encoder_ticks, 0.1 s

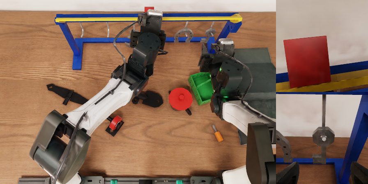R joints 4 96 39 44 3 1, 465 -233 185, 97 0 -23, 0 -100 2, 61. L joints -37 105 75 20 -28 -3, 492 -8 293, 98 -13 -16, -14 -99 -3, 4. Camera 42 35 898, 34 -1 -94, 0 -100 0
2097,3137,2490,2550,2078,2056,61,1624,3237,2901,2274,1729,2017,4

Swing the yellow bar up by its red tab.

2098,3148,2511,2554,2079,2064,62,1631,3234,2911,2283,1726,2012,3
